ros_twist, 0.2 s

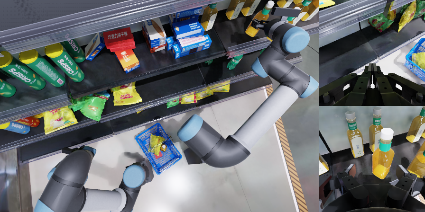R 452 -557 1239, 75 -35 -56, -42 -91 0, 78. L 284 569 629, 53 -31 -78, -50 -87 0, 1. Camera 0 104 1894, 31 -10 -95, -31 -95 0

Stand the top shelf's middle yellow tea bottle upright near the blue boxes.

right_twist: {linear: {x: 0.029, y: -0.078, z: 0.067}, angular: {x: -0.03, y: -0.09, z: -0.26}}
right_gripper: {position: 0.078}
left_twist: {linear: {x: 0.000, y: 0.000, z: 0.000}, angular: {x: 0.00, y: 0.00, z: 0.00}}
left_gripper: {position: 0.000}
